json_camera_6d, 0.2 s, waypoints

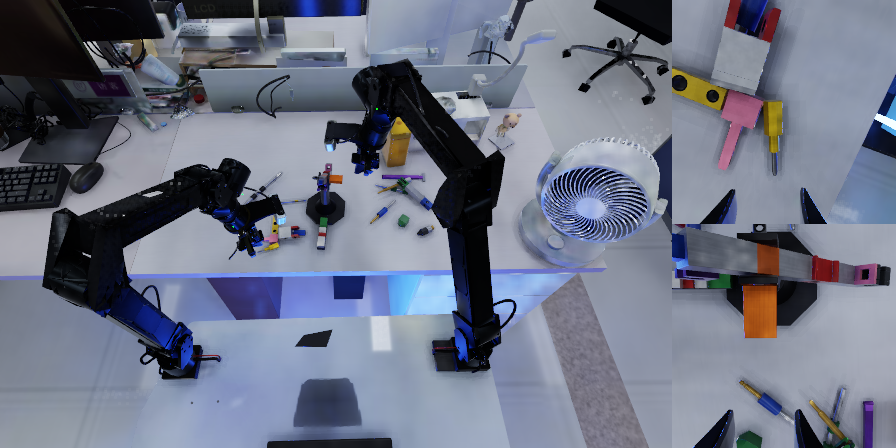R 53 -137 870, -26 50 83, 10 -84 54, 29. L -190 34 892, 25 44 86, 38 78 -51, 31. Camera 835, -1 -54 -84
{"right": {"position": [0.053, -0.137, 0.870], "rotation": [-0.962, -0.218, -0.166, 0.097, -0.838, 0.537], "gripper": 0.029}, "left": {"position": [-0.190, 0.034, 0.892], "rotation": [0.890, -0.455, -0.031, 0.379, 0.776, -0.505], "gripper": 0.031}}

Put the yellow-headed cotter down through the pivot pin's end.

{"right": {"position": [0.053, -0.137, 0.871], "rotation": [-0.962, -0.219, -0.166, 0.098, -0.838, 0.537], "gripper": 0.030}, "left": {"position": [-0.186, 0.045, 0.914], "rotation": [0.887, -0.460, -0.027, 0.386, 0.773, -0.504], "gripper": 0.032}}
